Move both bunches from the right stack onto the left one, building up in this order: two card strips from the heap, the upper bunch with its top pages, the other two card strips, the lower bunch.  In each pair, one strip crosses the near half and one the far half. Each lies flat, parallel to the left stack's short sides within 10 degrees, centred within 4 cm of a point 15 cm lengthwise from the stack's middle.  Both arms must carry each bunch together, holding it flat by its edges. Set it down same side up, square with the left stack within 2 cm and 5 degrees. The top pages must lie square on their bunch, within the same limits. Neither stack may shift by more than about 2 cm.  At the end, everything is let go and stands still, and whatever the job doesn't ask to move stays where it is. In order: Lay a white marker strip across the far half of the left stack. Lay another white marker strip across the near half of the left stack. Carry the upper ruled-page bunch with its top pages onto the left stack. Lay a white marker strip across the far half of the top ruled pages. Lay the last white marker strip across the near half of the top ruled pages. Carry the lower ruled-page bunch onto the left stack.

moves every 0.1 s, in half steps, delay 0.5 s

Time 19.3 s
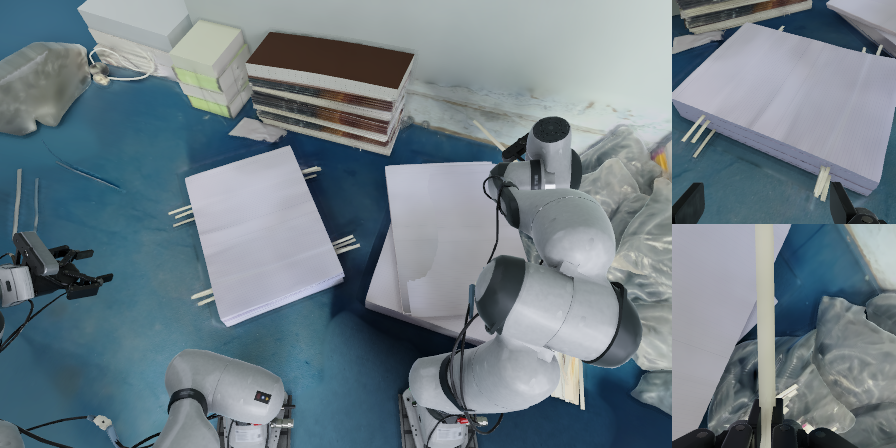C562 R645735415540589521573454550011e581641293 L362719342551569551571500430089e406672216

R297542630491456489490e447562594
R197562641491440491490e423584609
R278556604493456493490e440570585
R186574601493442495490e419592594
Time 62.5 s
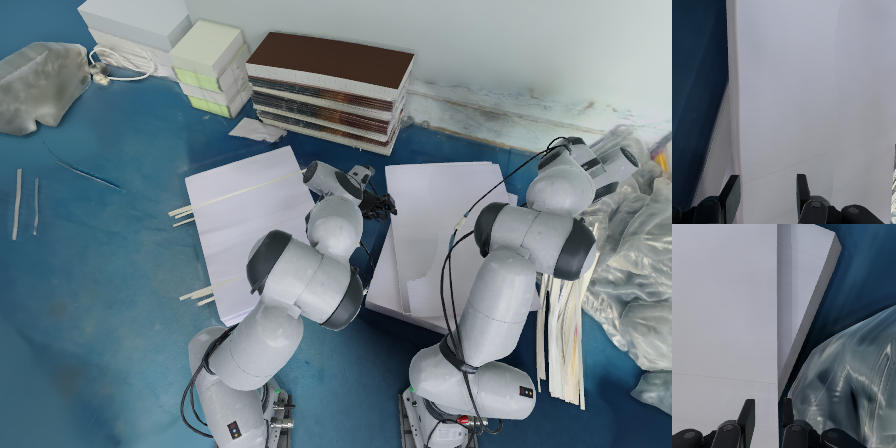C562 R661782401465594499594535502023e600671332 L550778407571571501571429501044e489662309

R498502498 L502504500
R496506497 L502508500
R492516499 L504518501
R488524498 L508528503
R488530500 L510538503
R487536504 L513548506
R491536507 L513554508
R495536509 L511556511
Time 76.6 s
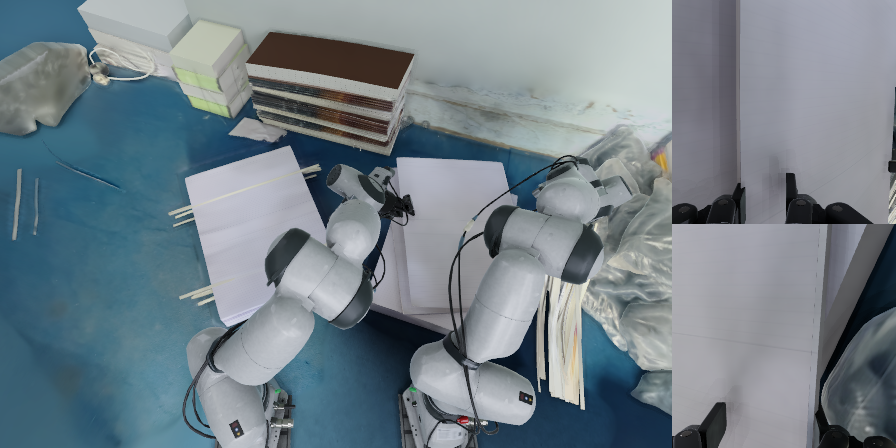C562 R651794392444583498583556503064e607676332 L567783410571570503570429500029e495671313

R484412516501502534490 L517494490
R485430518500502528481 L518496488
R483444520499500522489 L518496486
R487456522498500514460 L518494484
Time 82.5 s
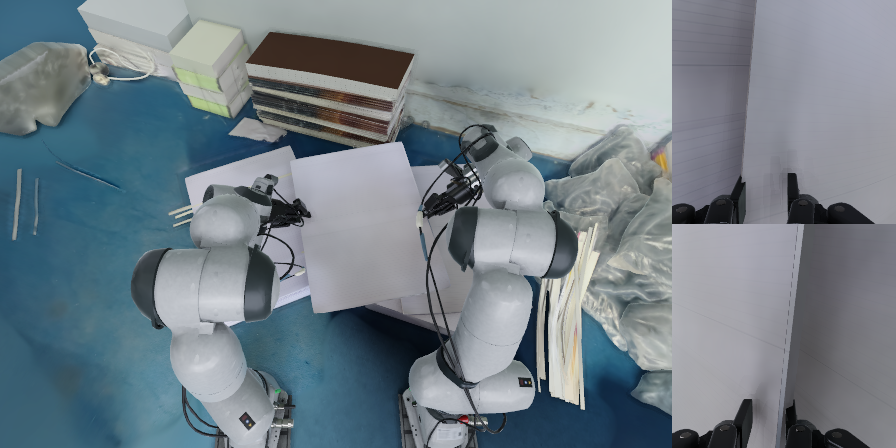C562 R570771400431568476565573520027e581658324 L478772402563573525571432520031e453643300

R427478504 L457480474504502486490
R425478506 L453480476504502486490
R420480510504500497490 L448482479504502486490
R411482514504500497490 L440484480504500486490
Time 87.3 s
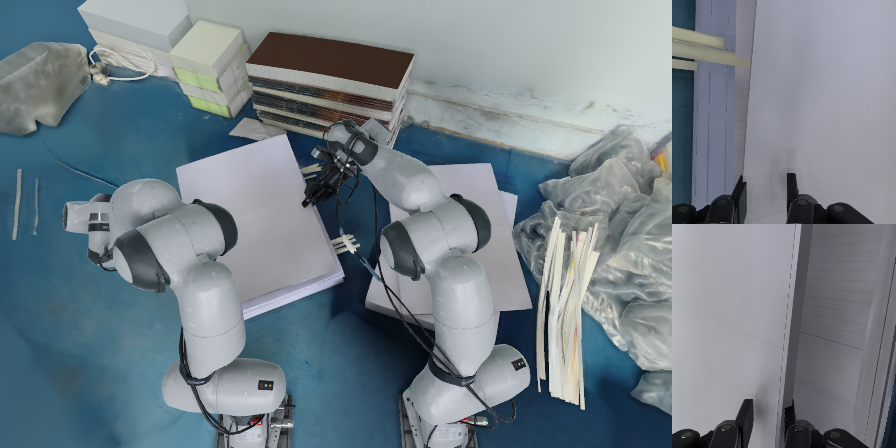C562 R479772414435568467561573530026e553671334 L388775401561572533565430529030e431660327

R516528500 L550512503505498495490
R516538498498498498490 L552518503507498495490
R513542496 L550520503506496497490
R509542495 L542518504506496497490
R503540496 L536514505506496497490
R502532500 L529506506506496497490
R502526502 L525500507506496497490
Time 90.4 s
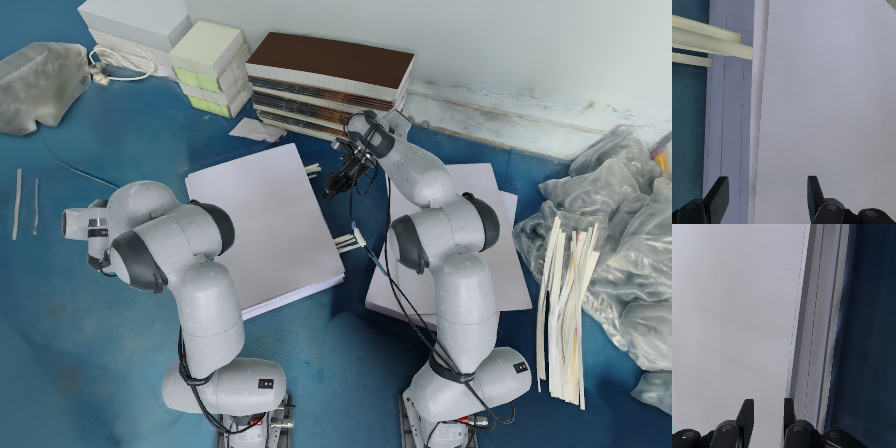C562 R496772422436570468562572532025e558673337 L385777399561571535565430530060e430660326

R538502485494498497500 L486476482
R538504485494498497500 L486480482
R536502485495498495500 L486480482
R536502485495498495500 L486480482
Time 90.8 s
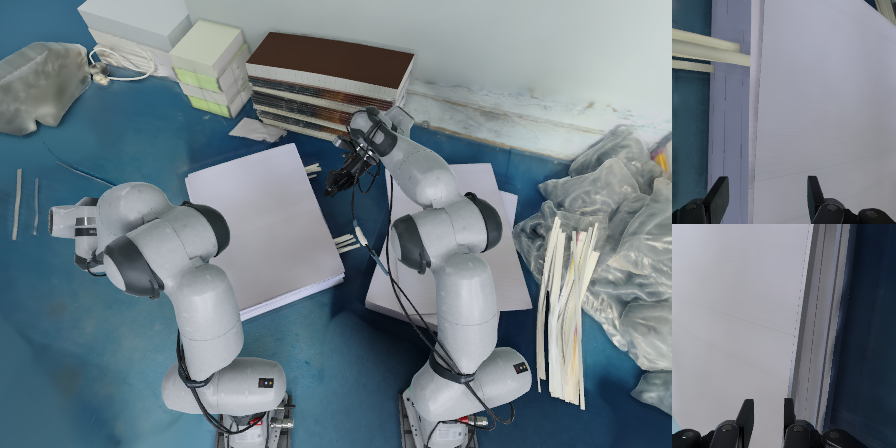C562 R497769422436570468562571532025e559672336 L382770398560571535566430528060e429658324

R534502484495498495500 L488482482
R534504484495500495500 L490486483
R535508482495500495500 L492490483
R535510482495500495500 L494494483
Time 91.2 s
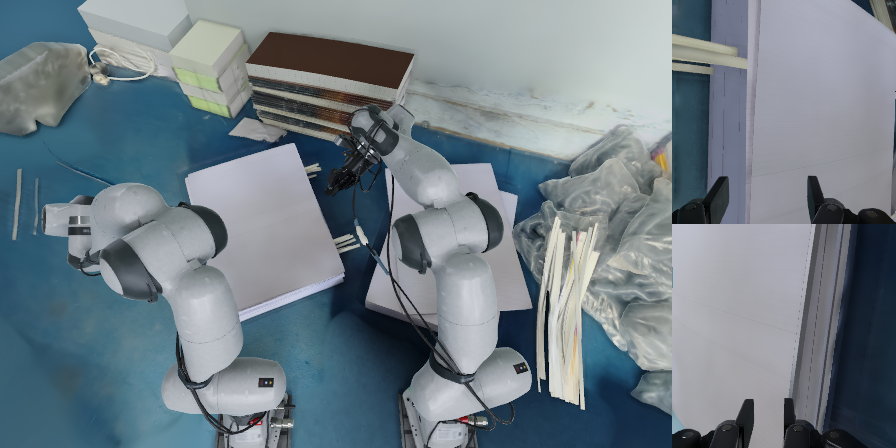C562 R498768422436570468562572532025e559672336 L380767397560571535566430528060e428657322

R533510482495500495500 L496496483
R533510482494498497500 L498496488
R528508484 L499498490
R520508485 L503500492
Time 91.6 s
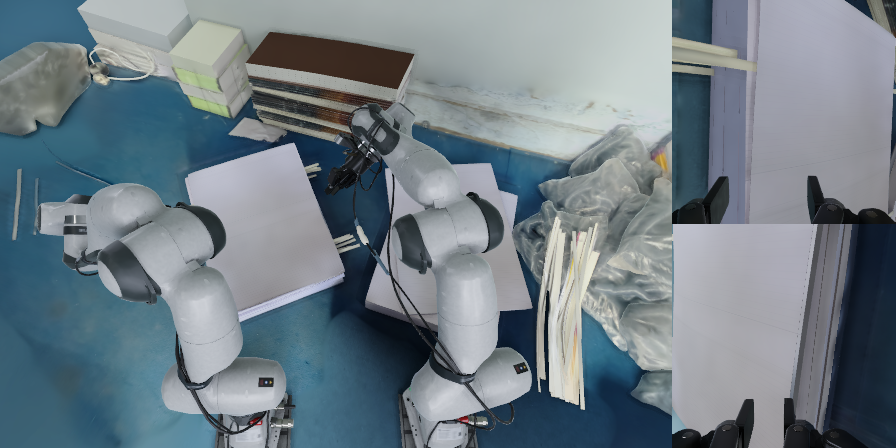C562 R498767423436570468562571533025e559672336 L379766397560571535566430528060e428656321

R511506489 L505502495
R501502492 L504502497
R497498496
R496496497
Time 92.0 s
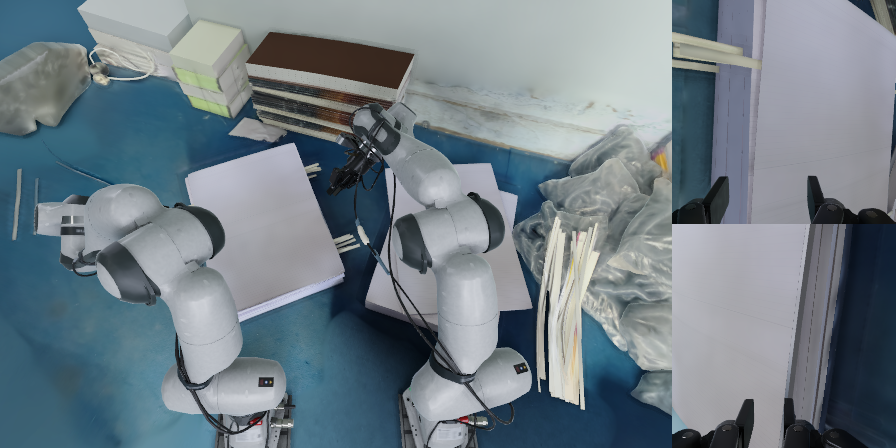C562 R501768422437570466563571532025e560672336 L378765395560572535565431531060e427656321

R496498499
R496500499
R496502499
R496504499
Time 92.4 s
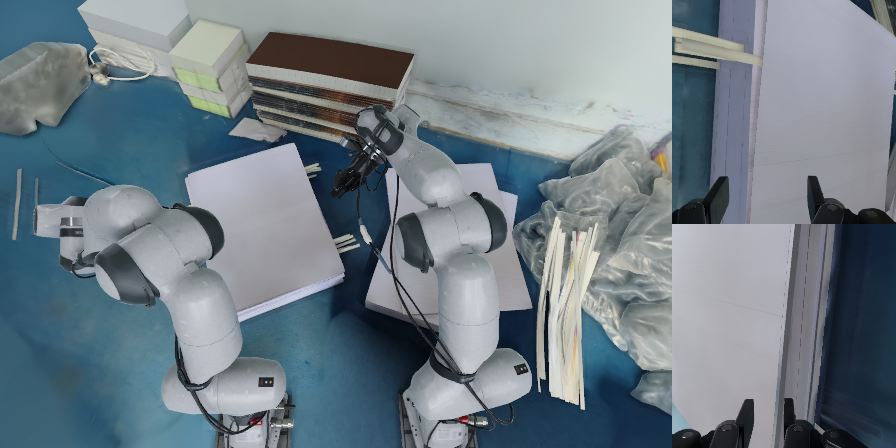C562 R503769421437570465563571530025e560672336 L378765395560572535564430531060e427655320

hold
hold
hold
R499502504
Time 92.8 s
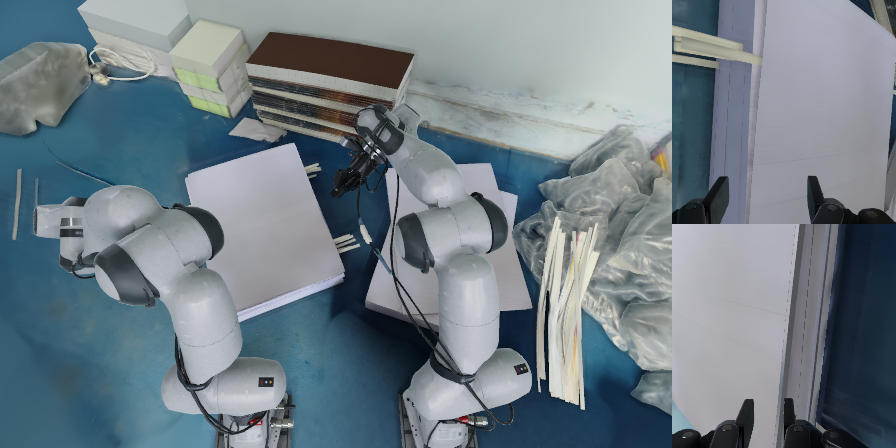C562 R503768420437570465563572531025e560671336 L379765394560571535564430531060e427655320

R499502504
R499502504
R499502504
R499502504
R499502504
R499502504
R499502504
R499502504
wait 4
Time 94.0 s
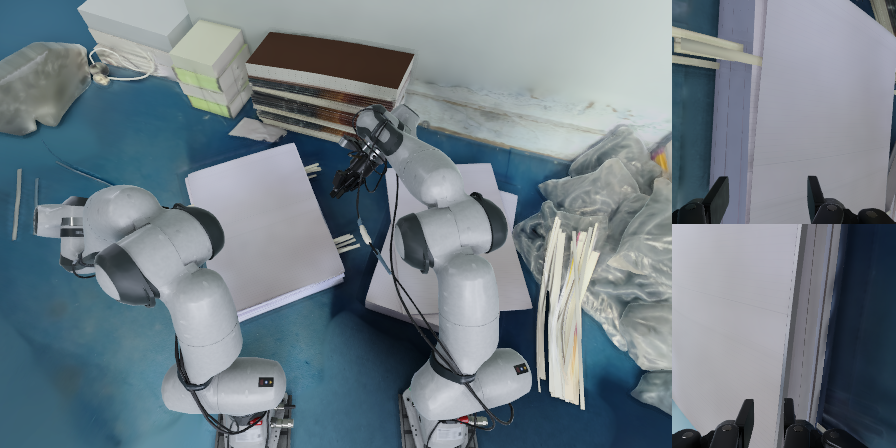C562 R503768420438570465563571532025e560671336 L378765395560572535565430531060e428655320

R521504507502504498500e504496499
R579510525507510493500e521486495
R672518541516518488500e546472486
R784522546523526481500e578454474
R743510526518522486500e568456473
R810504503522528483500e587440455
R707496487516520488500e556450459
R790502458521526479500e568438441
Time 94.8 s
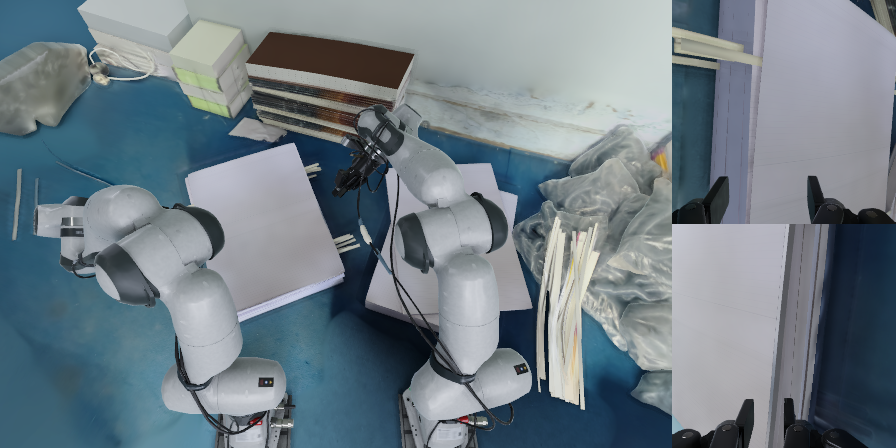C562 R510771424439574470566568532025e563670335 L378765395560572535565430531060e428655320

R704498457514518484500e547450450
R808500412520526474500e568438426
R722494421515518482500e548450440
R814494356518526472500e566438412
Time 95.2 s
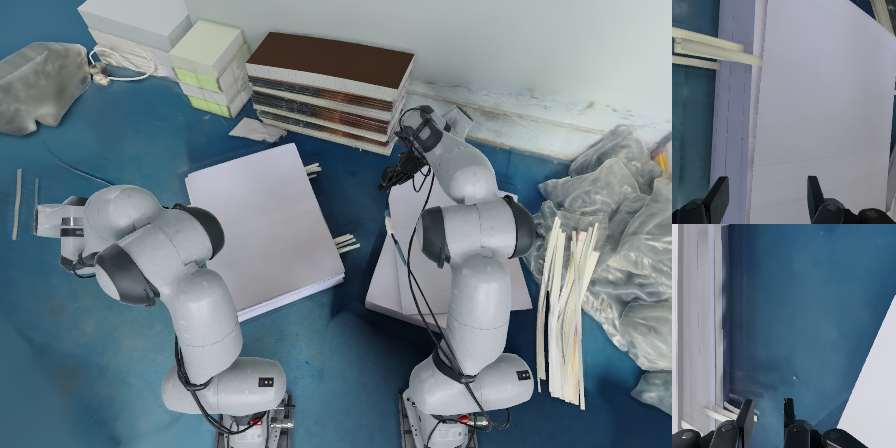C562 R554775430444582487577557529025e573666333 L378765395560572535565430531060e428655320

R718490382513520481500e544450427
R786492306514526474500e556440399
R692488348511518481500e537452420
R743492266510524473500e541444390
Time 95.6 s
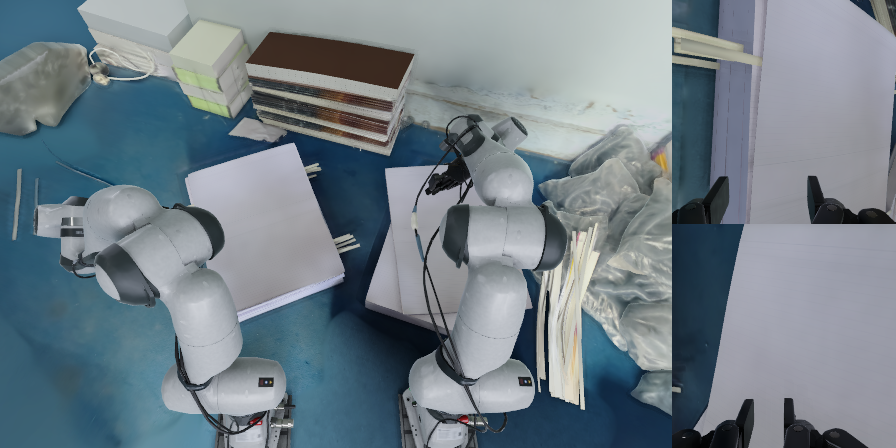C562 R596777424454589501586545524025e583660326 L378765395560572535565430531060e428655320

R659488323508518483500e524456414
R688492243507524477500e525450386
R618490312506516485500e512460411
R630496237505520478500e509456384
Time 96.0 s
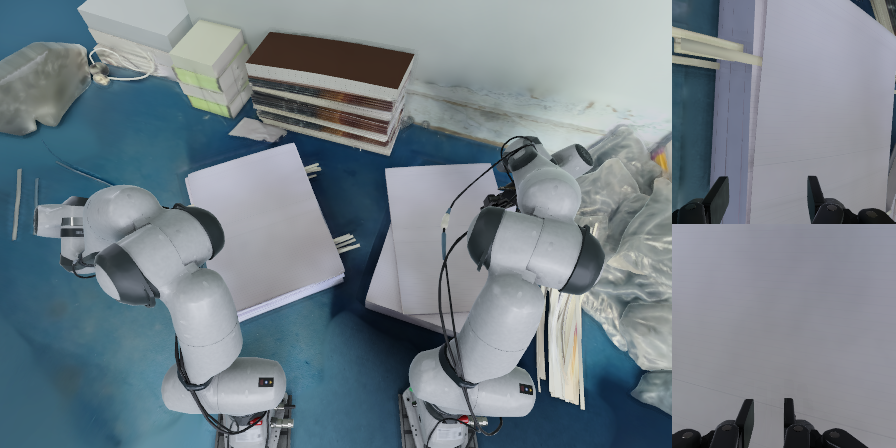C562 R639777402467594512594531515025e591654317 L379765395560572535565430531060e428655320

R577492313506514485500e500466411
R578498250505518480500e494462390
R556504217505520480500e484462375
R531502280504514484500e483470397
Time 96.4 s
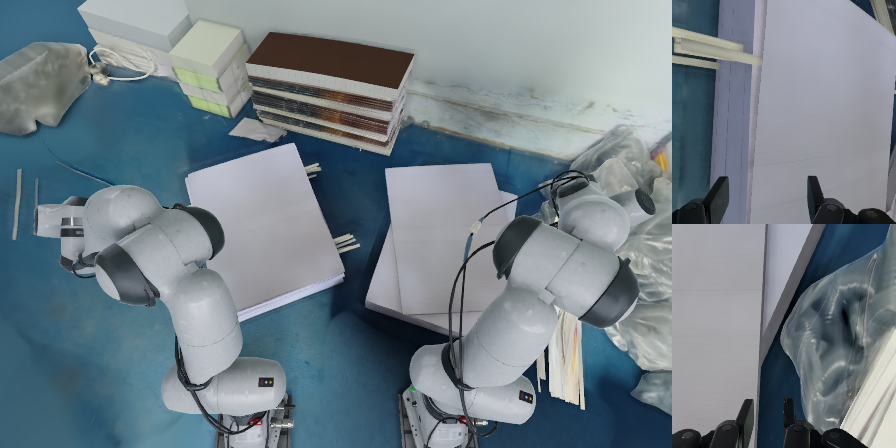C562 R670778369480597517598519504025e597649305 L379765395560572535565430531060e428655320

R506502277506514487500e474472392
R486500304506512487500e465474398
R476502329506510487500e462480410
R475500374505508491500e465484429
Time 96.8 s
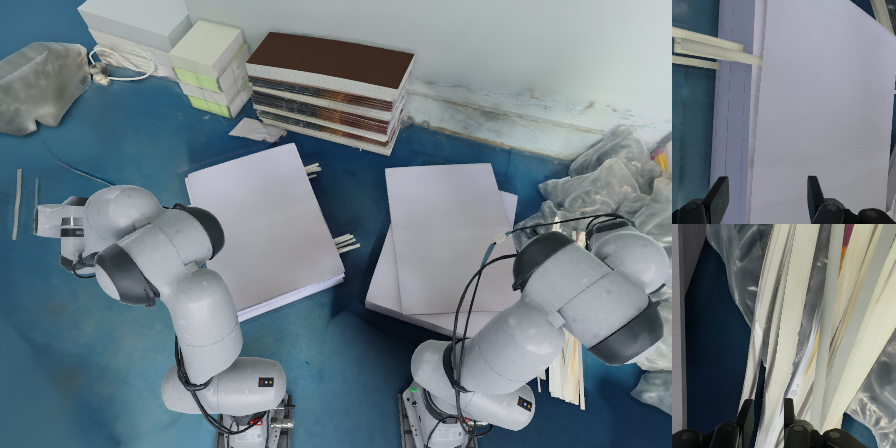C562 R686780333492598518600509495025e599644292 L379765395560572535565430531060e428655320

R480492435505504493500e470488454
R488488482505502495500
R496488503
R499490506
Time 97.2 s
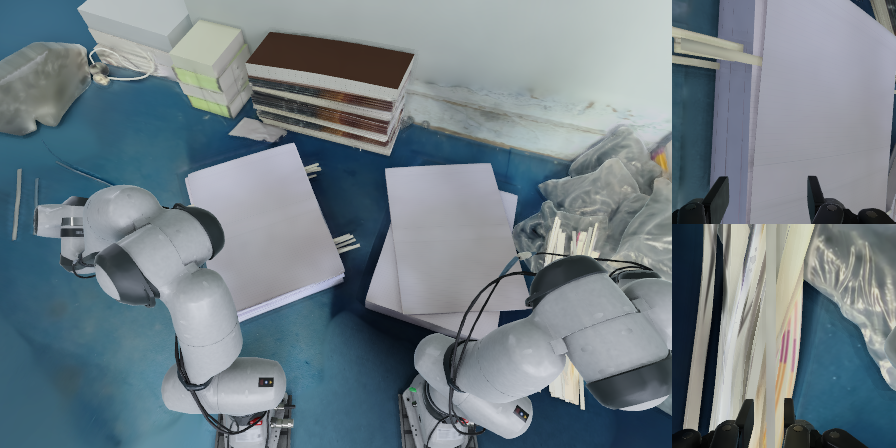C562 R688782302499598518599503489025e598642281 L379765395560572535565430531060e428655320

R500490502
R502490498
R500492498
R501492496
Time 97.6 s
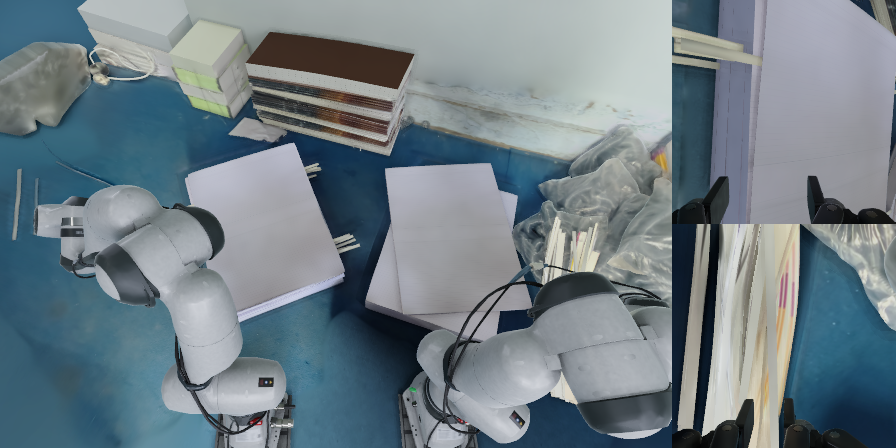C562 R685783290502598519599500486025e595640274 L379765395560572535565430531060e428655320

R499496496
hold
hold
hold
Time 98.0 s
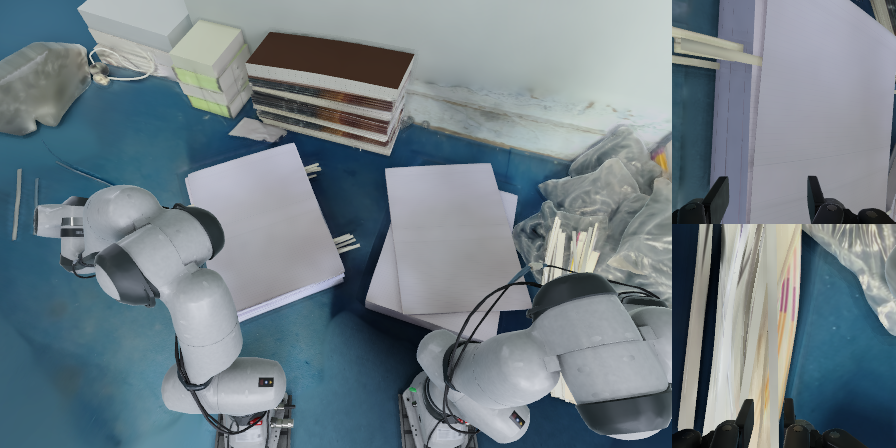C562 R685782291503598520599500486025e594640274 L379765395560572535565430531060e428655320

hold
hold
hold
hold
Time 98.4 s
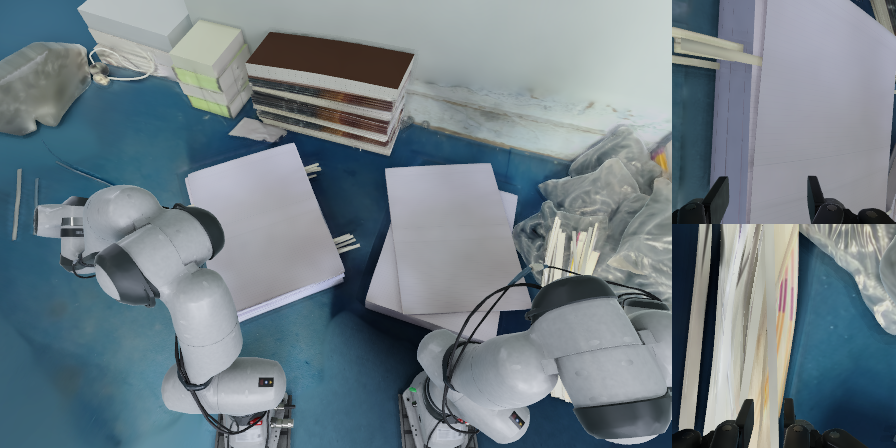C562 R685782290504598521599500485025e594640273 L379765395560572535565430531060e428655320

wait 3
R504514499
R506528497
R508552499500498502500
R508568501
R510572501
R514568504
R517556506
R521546509
R521536509
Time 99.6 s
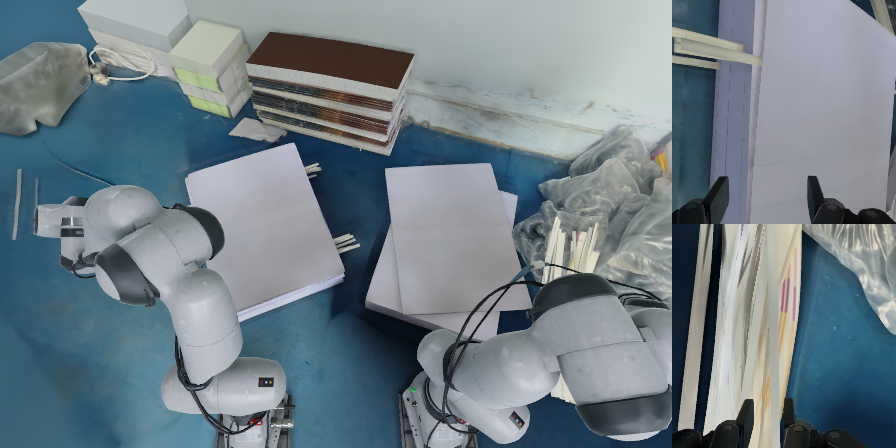C562 R684785291503598522599500486025e596641275 L379765395560572535565430531060e428655320

R521530507
R519524507
R517522506
R515522508
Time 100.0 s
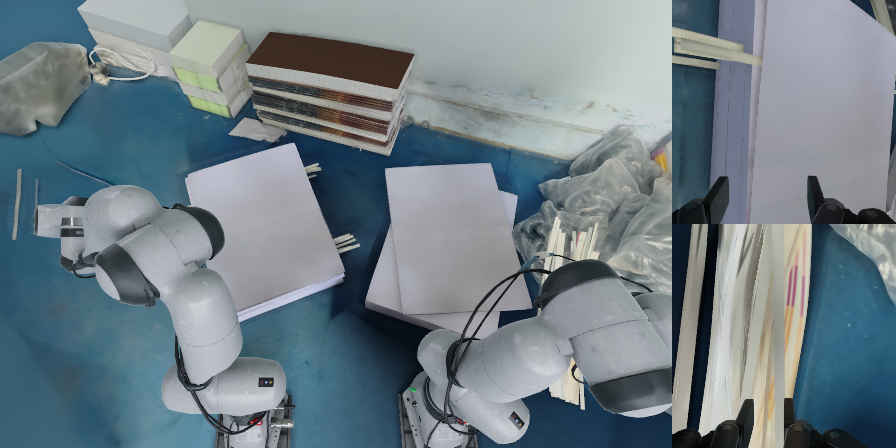C562 R683794291502598520599501487025e602643281 L379765395560572535565430531060e428655320

R515522510
R515518508
R515514506
R518510504
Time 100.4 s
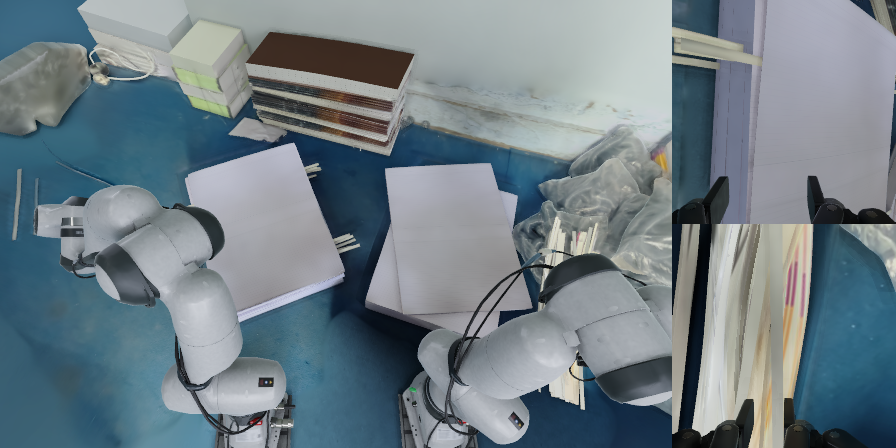C562 R683797292502598520599501487025e605645284 L379765395560572535565430531060e428655320

R518508504
R516508504
R510506503
R504504501
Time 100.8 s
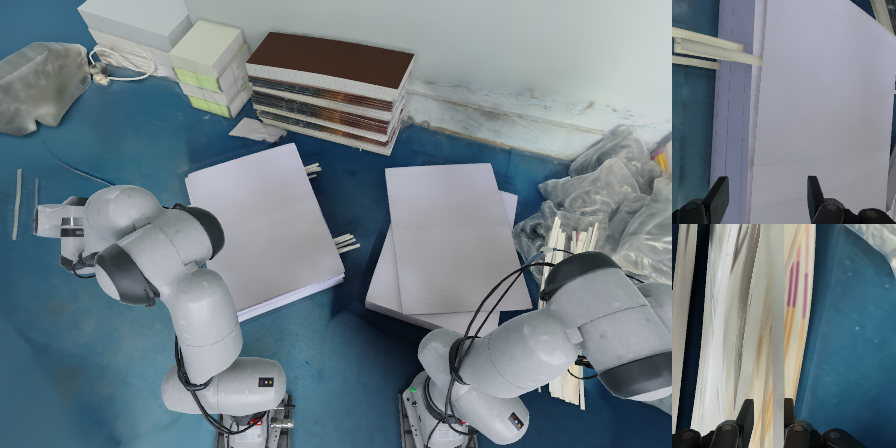C562 R683799292501598520599501487025e607646285 L379765395560572535565430531060e428655320

hold
hold
hold
R498496502
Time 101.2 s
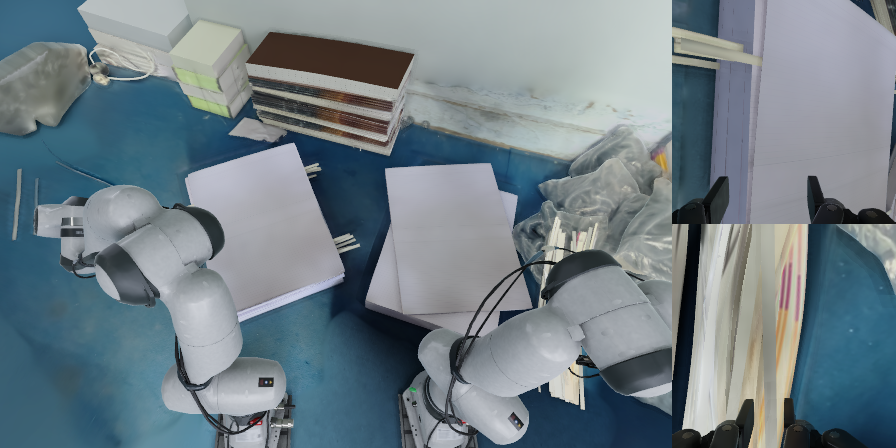C562 R685799293502598520599500487025e608646287 L379765395560572535565430531060e428655320

R498496502
R498496502
R498496502
R498496502
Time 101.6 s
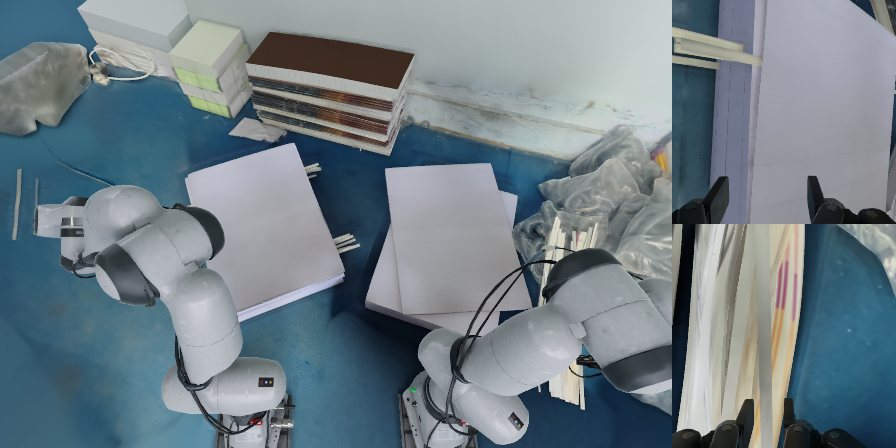C562 R685800293502598520599500487025e609647287 L379765395560572535565430531060e428655320

R498496502
R498496502
R498496502
R498496502
R498496502
R498498502
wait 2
R496500499
R496500499
R496500499
R496500499
R496502499
R498504502
R498508502
R500514502
R501520504
R501526504
R504526501
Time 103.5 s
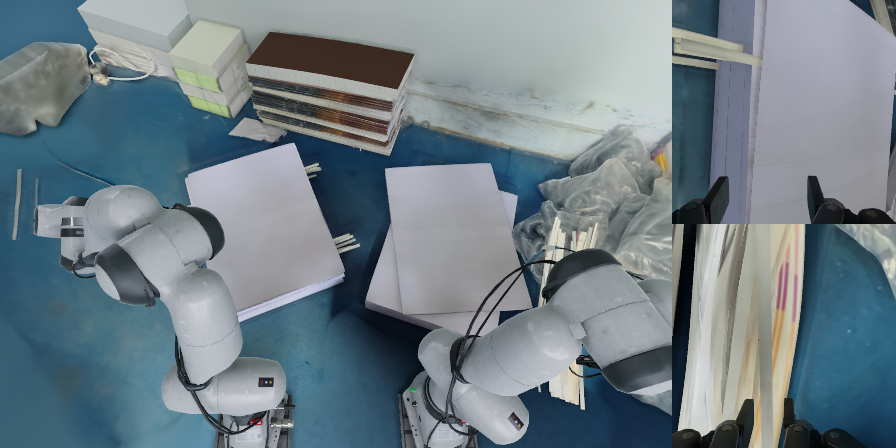C562 R685800293502598520599500487025e608647287 L378765395560572535565430531060e428655320

R504530497
R507534495
R510536497
R513532496
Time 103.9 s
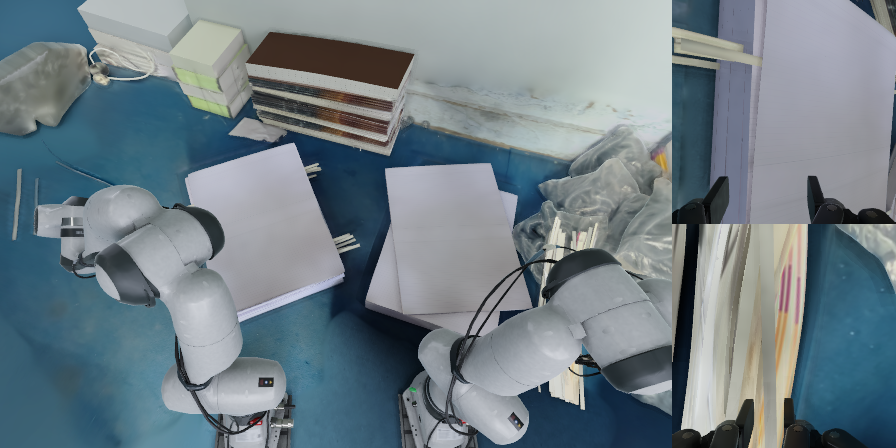C562 R684800294503598522599501486025e609647287 L378765395560572535565430531060e428655320

R515530496
R517528496
R519526494
R519524494
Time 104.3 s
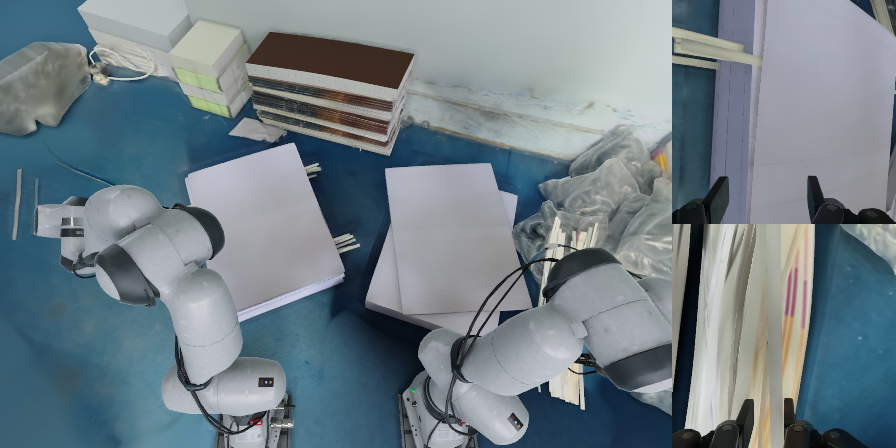C562 R683802295502597523599501486025e610648288 L378765395560572535565430531060e428655320

R519524494
R519524494494500497500
R519524494494500497500
R519524494494500497500
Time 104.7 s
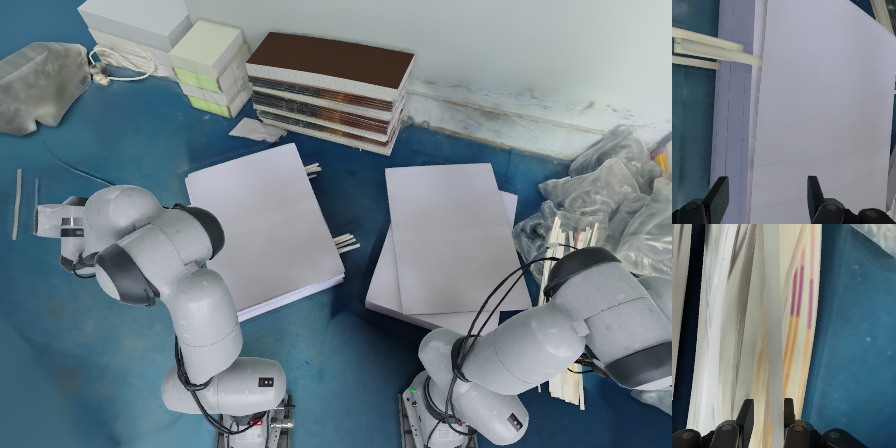C562 R683803295502597523599502486025e610648289 L378765395560572535565430531060e428655320

R519524494494500499500
R519524494492500499500
R519524494492500499500
R519524494492500499500
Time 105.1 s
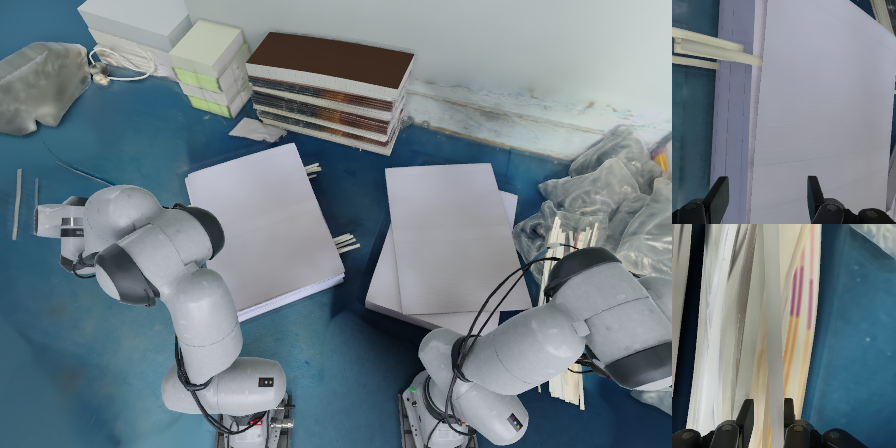C562 R683803295502597523599501486025e610648288 L378765395560572535565430531060e428655320

R519518492492500499500
R517512492492500499500
R515496490492500499500
R516482488492500499500
R516476486494500499500
R514470488
R509478493
R503488496
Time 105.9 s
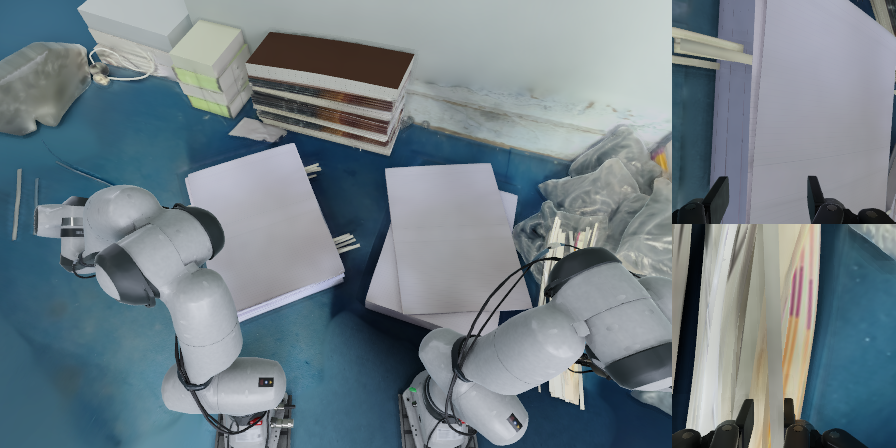C562 R683803295502597524599501486025e610648288 L378765395560572535565430531060e428655320

R496496499
R494502501
R494502501
R496502501
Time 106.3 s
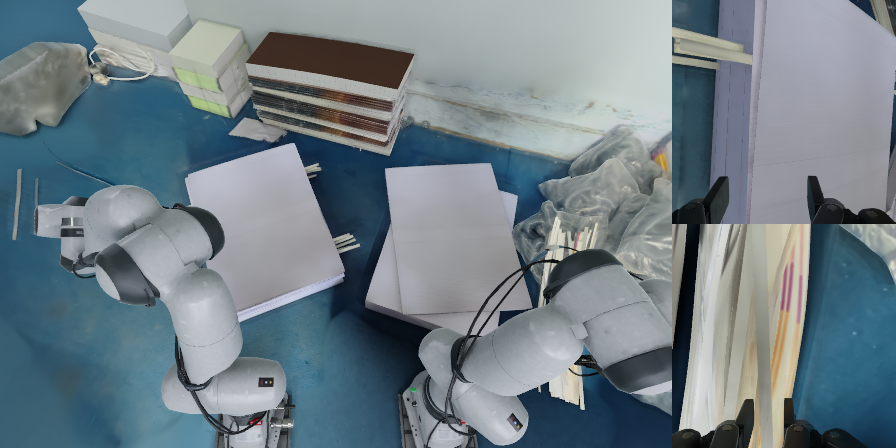C562 R685800293503597522599499487025e609647287 L378765395560572535565430531060e428655320

R496502501
hold
hold
hold
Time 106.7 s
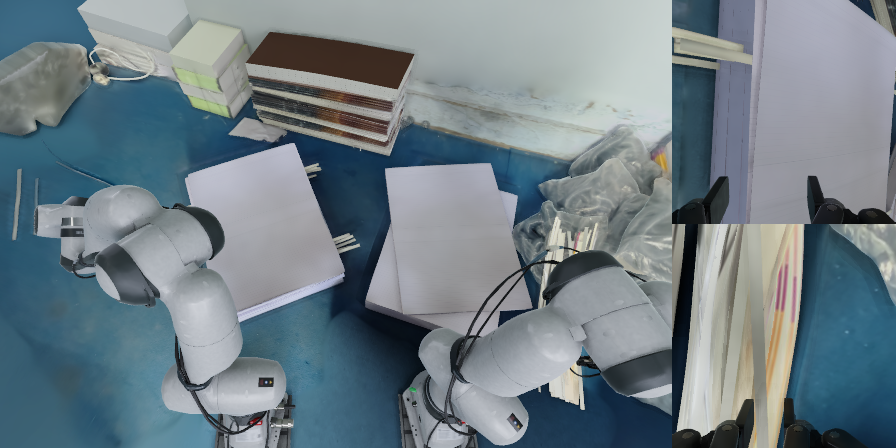C562 R685799293504597522599499487025e608647286 L378765395560572535565430531060e428655320

hold
hold
hold
hold
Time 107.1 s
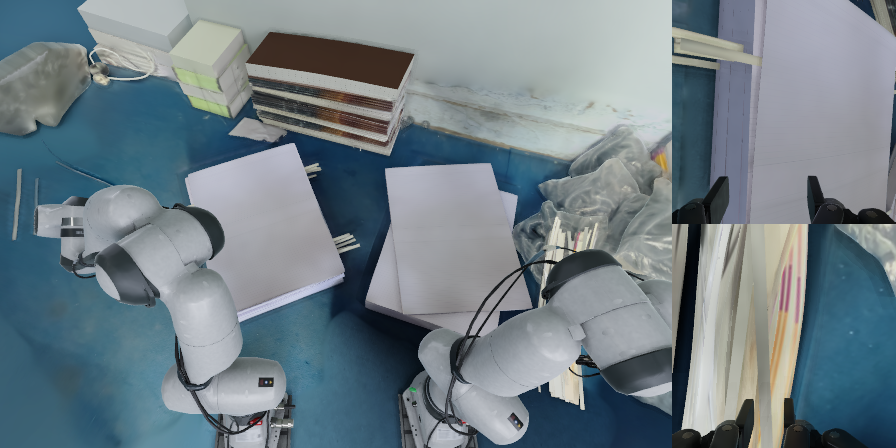C562 R685799293502598521599500487025e608647287 L378765395560572535565430531060e428655320

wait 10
R500504500
R496506501498498500500
R494508501
R494510503500496498507
R494512503500496498506
R496516503500496498505
R500518502
R502520502
R506520503
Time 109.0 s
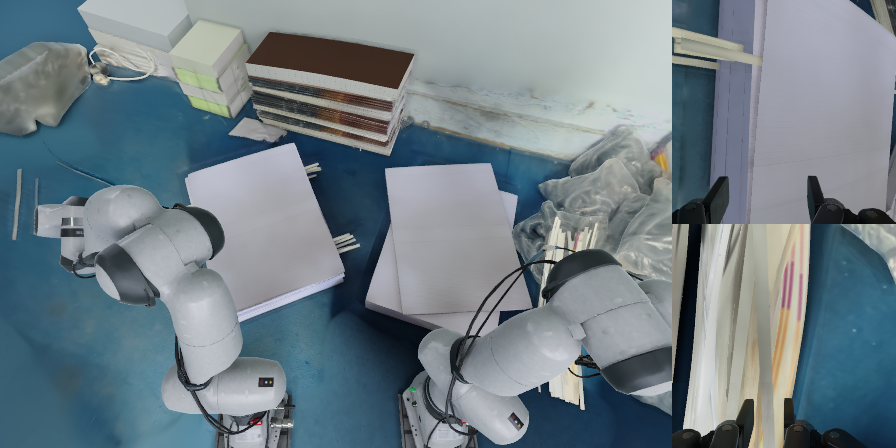C562 R684800293502598521599501487027e608647287 L378765395560572535565430531060e428655320

R510516499
R514516500499500494500
R518516498499500494500
R516518498499500494500
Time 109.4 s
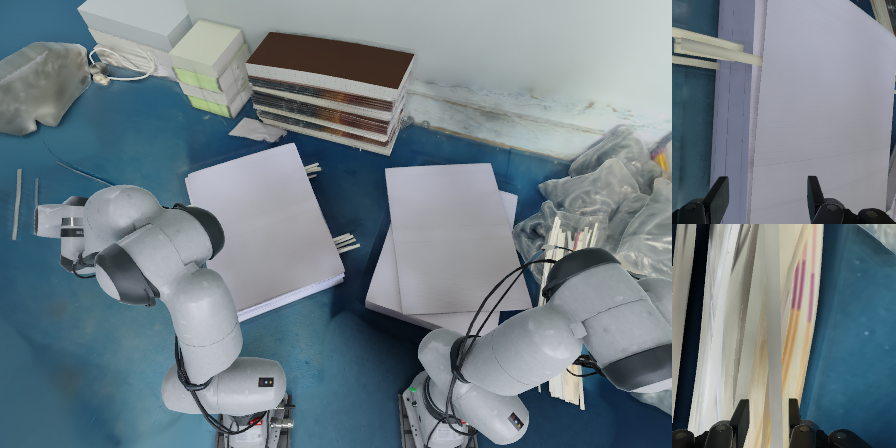C562 R682802294500598521599502489032e609647288 L378765395560572535565430531060e428655320

R516518500499500494500
R516518498499500494500
R514518498
R514518498
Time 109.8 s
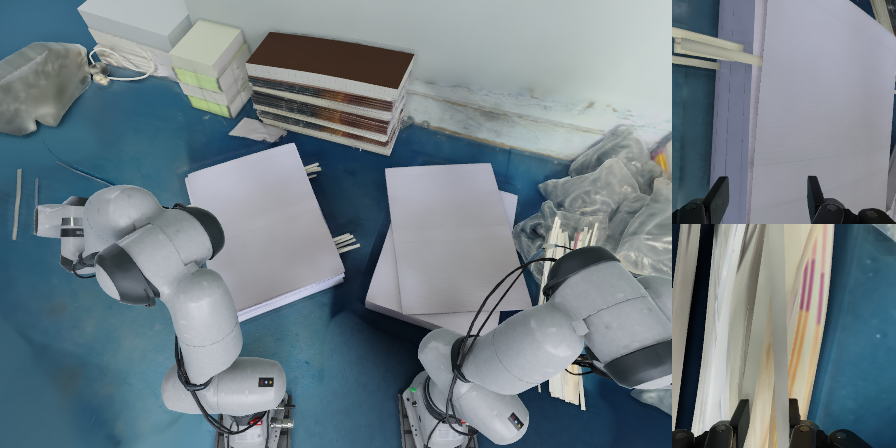C562 R681804294500598521599503489032e610648289 L378765395560572535565430531060e428655320

R514518498
R514518498
R514518498
R514518498
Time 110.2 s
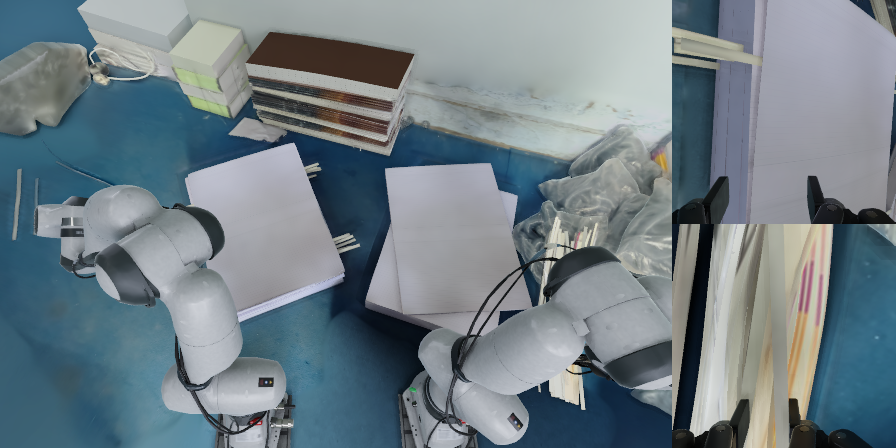C562 R681804295500598522599502489032e610648289 L378765395560572535565430531060e428655320

R514518498
R515514496
R517510496
R517504494497498496500
R519500492497496496500
R519500492497496496492
R519500492497498496492
R519500492497498496487
R517504492497500496493
R517508492497500496494
R517512494
